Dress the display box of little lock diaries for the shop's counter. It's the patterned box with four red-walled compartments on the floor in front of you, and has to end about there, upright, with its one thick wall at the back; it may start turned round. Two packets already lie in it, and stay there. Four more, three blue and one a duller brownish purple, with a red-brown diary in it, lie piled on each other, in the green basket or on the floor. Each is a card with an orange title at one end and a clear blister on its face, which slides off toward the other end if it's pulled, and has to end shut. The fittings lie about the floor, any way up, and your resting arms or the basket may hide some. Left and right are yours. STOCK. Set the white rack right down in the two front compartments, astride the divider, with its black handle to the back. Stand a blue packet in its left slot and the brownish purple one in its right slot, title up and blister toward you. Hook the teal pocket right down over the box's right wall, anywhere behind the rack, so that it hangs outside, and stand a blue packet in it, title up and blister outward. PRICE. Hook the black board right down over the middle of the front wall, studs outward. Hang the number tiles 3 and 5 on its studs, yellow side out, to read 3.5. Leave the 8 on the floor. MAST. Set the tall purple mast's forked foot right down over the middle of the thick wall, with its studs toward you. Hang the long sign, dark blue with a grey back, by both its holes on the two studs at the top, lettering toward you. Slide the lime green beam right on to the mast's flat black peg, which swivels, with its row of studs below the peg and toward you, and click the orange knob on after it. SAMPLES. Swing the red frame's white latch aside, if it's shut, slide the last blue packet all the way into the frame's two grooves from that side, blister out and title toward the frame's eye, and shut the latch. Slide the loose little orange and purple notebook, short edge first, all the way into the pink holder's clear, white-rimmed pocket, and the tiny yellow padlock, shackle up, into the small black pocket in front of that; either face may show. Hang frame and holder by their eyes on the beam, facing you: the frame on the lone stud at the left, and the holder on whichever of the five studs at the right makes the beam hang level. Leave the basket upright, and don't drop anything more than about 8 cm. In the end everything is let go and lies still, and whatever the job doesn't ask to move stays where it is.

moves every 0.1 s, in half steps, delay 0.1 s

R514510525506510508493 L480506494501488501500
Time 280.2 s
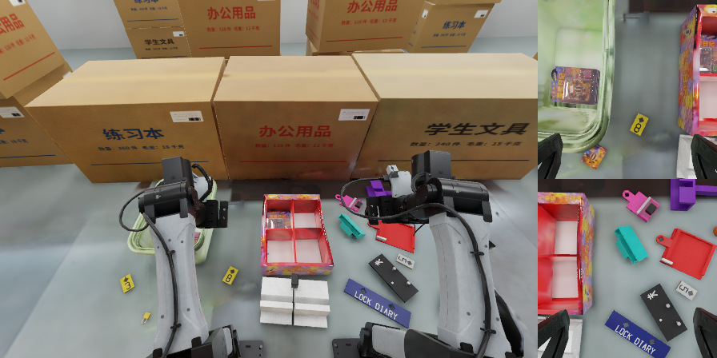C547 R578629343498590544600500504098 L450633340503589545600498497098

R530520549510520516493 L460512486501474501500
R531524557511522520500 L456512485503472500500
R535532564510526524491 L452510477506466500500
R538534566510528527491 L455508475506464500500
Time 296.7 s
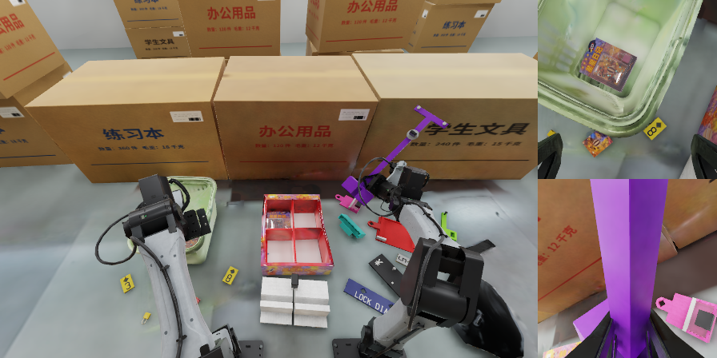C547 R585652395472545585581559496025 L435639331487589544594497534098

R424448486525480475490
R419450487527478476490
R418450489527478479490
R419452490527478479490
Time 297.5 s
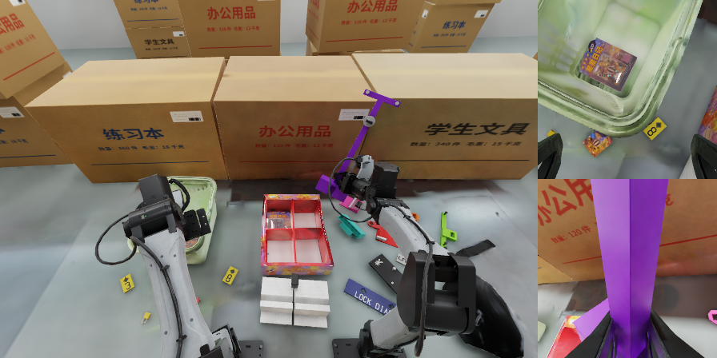C547 R557645394454538580586542529025 L435639331487589544594497534098

R415456497531474483490
R419456502531476486490
R418460509534474486490
R418464514534474486490
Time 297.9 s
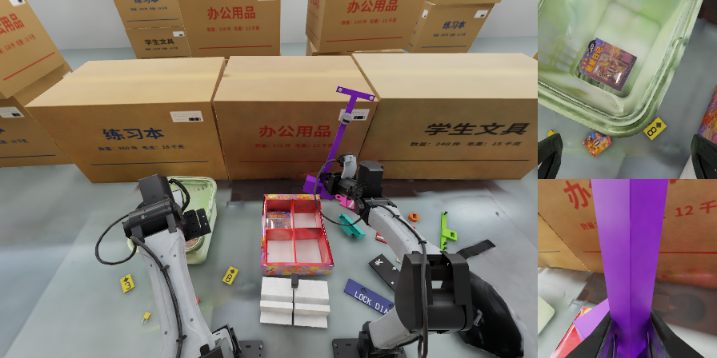C547 R542642393445535576583533545025 L435639331487589544594497534098

R426466520533476487490
R424470523534476486490
R421472526538476484490
R434472524537480489490
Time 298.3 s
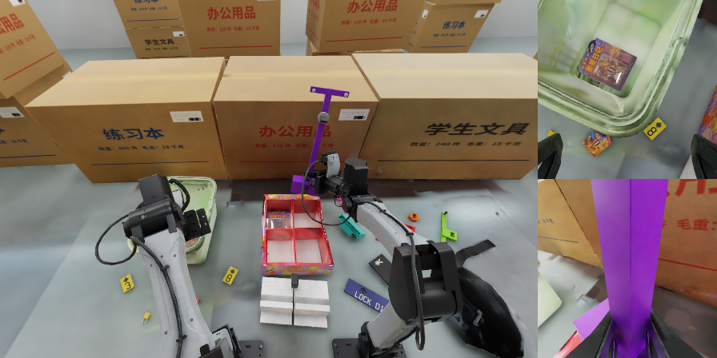C547 R529642396436532570577521560025 L435639331487589544594497534098

R436482524537482489490
R442486527538482487490
R462498524531488491490
R477508517524494496490
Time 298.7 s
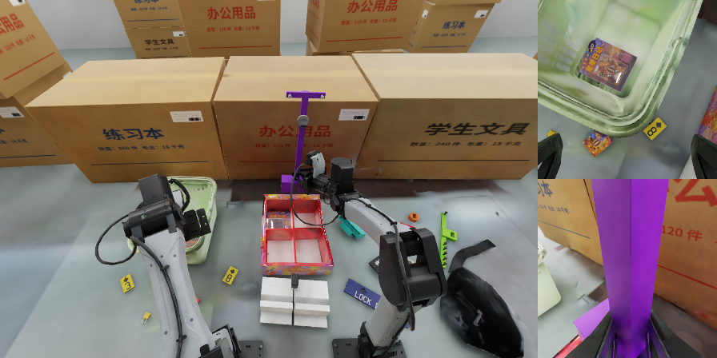C547 R519645399431529566571509570025 L435639331487589544594497534098

R494514508517500500490
R500516506513502501490
R501526501508502500490
R500524500
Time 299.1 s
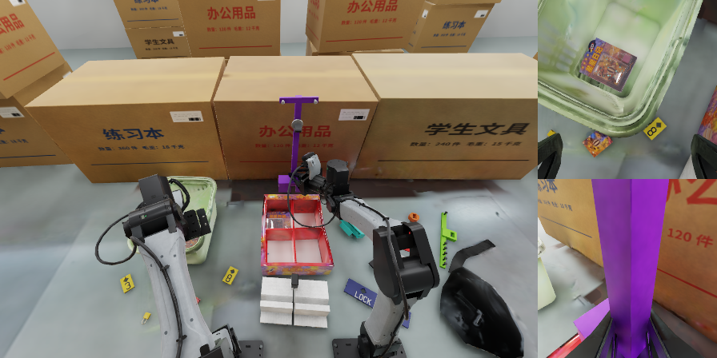C547 R518648400430526566570505572025 L435639331487589544594497534098

R501522499
R501518499
R501518499
R501522499
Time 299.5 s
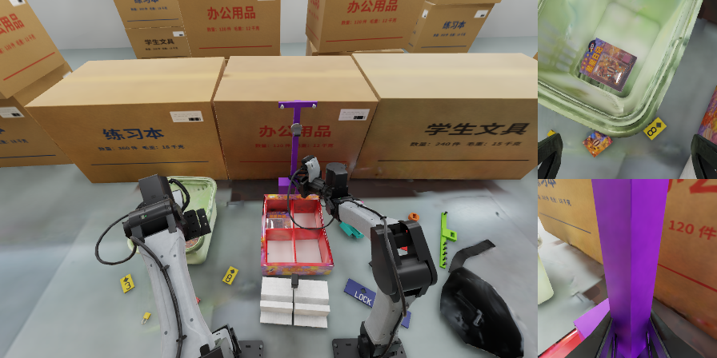C547 R518650400430527566569504572025 L435639331487589544594497534098

R501524499503504503490
R501520499
R501514499
R503506500
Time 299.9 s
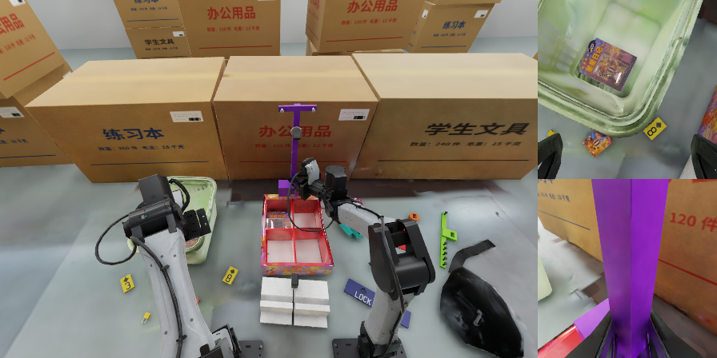C547 R518653399430527566569505572025 L435639331487589544594497534098

hold
R501504499
R501506499
R501504501
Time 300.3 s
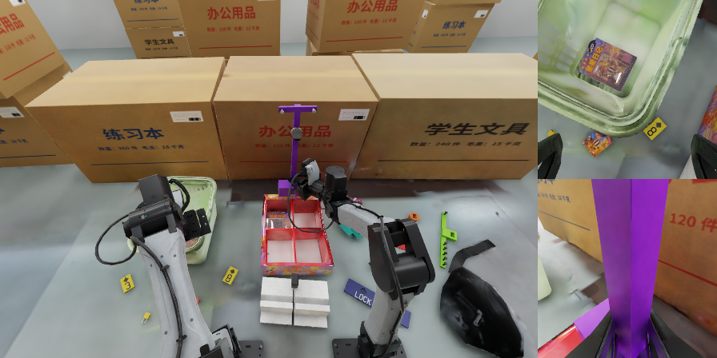C547 R518654399430526566569504572025 L435639331487589544594497534098

R501500501
hold
hold
hold
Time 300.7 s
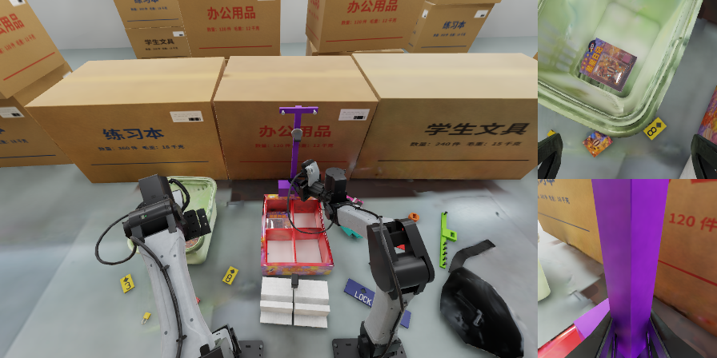C547 R518654399430525567570504571025 L435639331487589544594497534098

hold
hold
hold
hold
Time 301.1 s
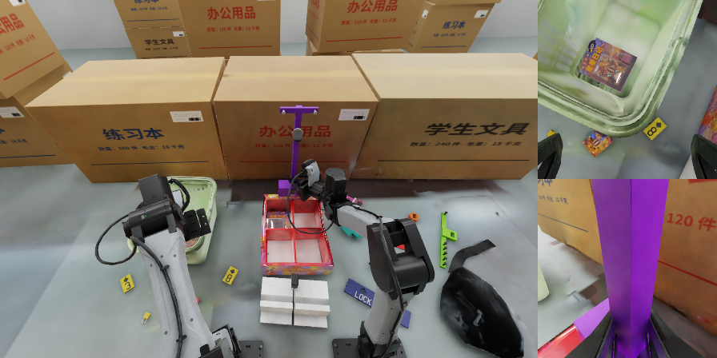C547 R519654399431525568571504571025 L435639331487589544594497534098

R500506500
R500510500501498499490
R501516501
R500520503
R500520503
R501520501
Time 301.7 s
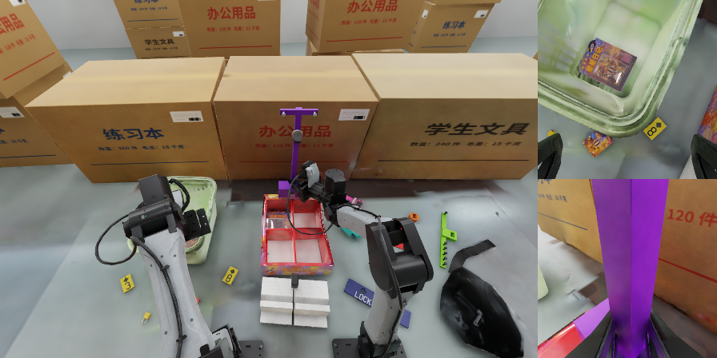C547 R519656399431525568571504571025 L435639331487589544594497534098

R501516501
R501512501
R501514501
R501518501
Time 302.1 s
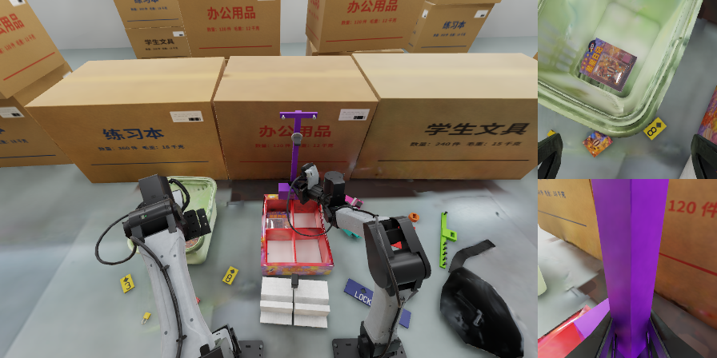C547 R519659399431525568571504571025 L435639331487589544594497534098

R501516501
R501518501
R501518501
R501516501
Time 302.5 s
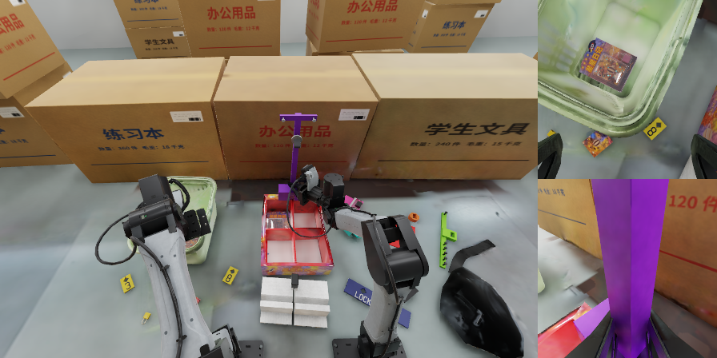C547 R519661400431524568571504571025 L435639331487589544594497534098

R501518501503498500490
R503522500
R501520499
R501520499504498499490
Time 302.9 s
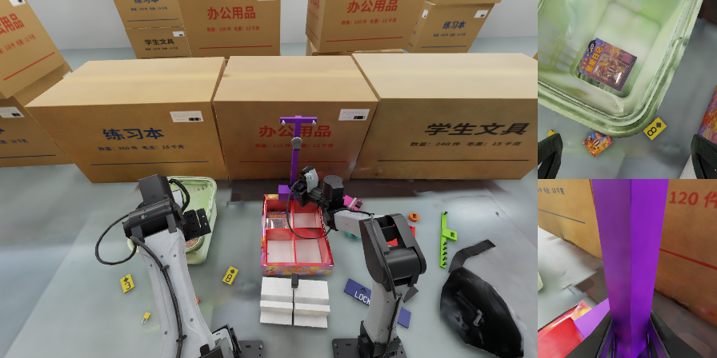C547 R519663400431524568571503571025 L435639331487589544594497534098

R501518499
R501518499
R501524499504498499490
R503528500
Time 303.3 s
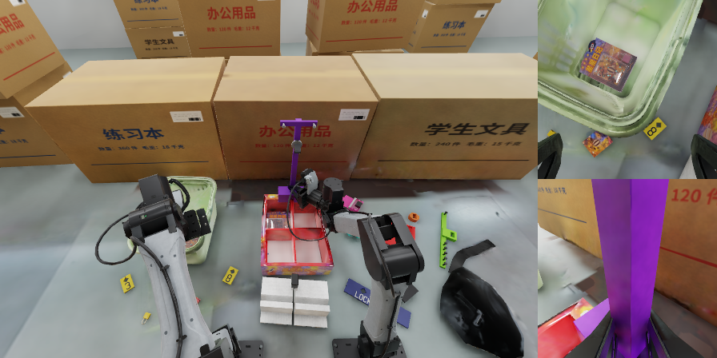C547 R518664399430522568570502571025 L435639331487589544594497534098

R503530500503500497490
R504532501503500497490
R503526500
R503522500506500497490
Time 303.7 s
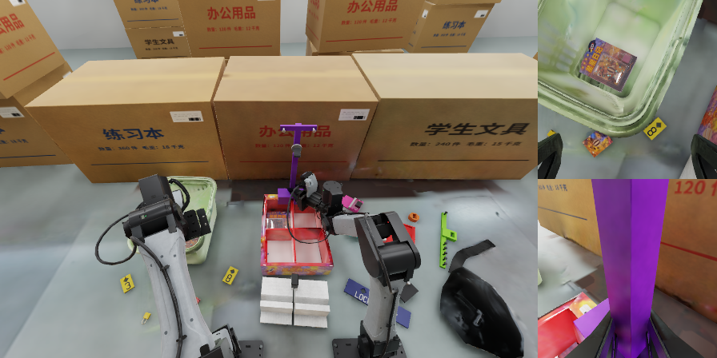C547 R518667399430521568570502572025 L435639331487589544594497534098

R503520500
R503520500
R501522499
R503522497501500496490
